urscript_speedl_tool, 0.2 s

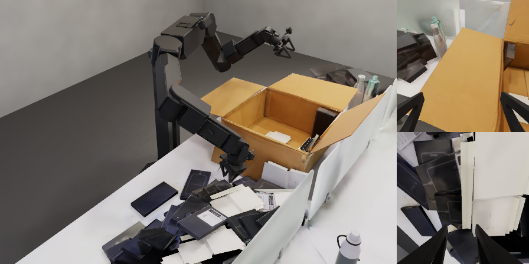R 121 1063 1229, -20 98 4, 55 14 -82, 37. L 503 862 2024, 78 53 -32, -38 1 -92, 99. Base. Camera 1249, 0 56 83, 100 0 0

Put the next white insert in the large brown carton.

speedl(in_tool([-0.033, 0.055, 0.104, -0.03, 0.07, 0.11]), a=5) # right
rq_move(158) # right
speedl(in_tool([0.000, 0.000, 0.000, 0.00, 0.00, 0.00]), a=5) # left
rq_move(2) # left
set_base([0.000, 0.000, 0.00])
